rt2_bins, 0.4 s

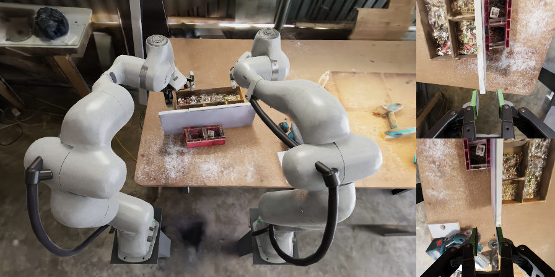R 506 -197 310, 1 0 -100, 99 14 1, 35. L 473 163 305, 1 -1 -100, -99 -15 -1, 34. Camera -186 10 1229, 46 -1 -89, 1 -100 2

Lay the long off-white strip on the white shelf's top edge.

0 128 128 128 128 128 128 155 128 128 128 128 128 128 156
